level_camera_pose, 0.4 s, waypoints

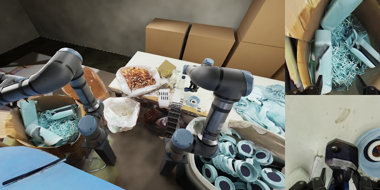R 469 871 857, -18 98 -1, 3 -1 -100, 50. L -891 751 577, -16 98 8, 40 -1 92, 62. Camera 952, 0 74 67, 100 0 0
R617718464482598499503499400050 L277688394484598508540499592062

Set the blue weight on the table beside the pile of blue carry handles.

R639729477482598499503500400011 L277688394484598507540500592062
